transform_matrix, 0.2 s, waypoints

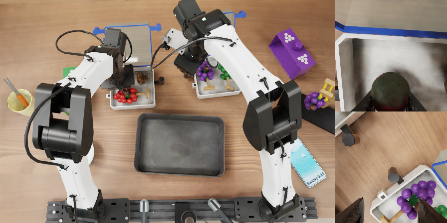R 425 -29 123, 13 12 -98, 83 -56 4, 49. L 403 187 29, 14 -2 -99, 10 -99 3, 29. Camera 28 34 902, 30 0 -95, -2 -100 -1
right matrix: 0.545 0.828 0.130 0.425 0.820 -0.559 0.122 -0.029 0.174 0.040 -0.984 0.123; gripper: 0.049
left matrix: 0.985 0.104 0.139 0.403 0.108 -0.994 -0.019 0.187 0.136 0.033 -0.990 0.029; gripper: 0.029

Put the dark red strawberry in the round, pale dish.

right matrix: 0.547 0.826 0.134 0.425 0.818 -0.561 0.122 -0.026 0.176 0.043 -0.983 0.123; gripper: 0.050
left matrix: 0.969 0.131 0.211 0.407 0.138 -0.990 -0.019 0.192 0.206 0.048 -0.977 0.111; gripper: 0.026
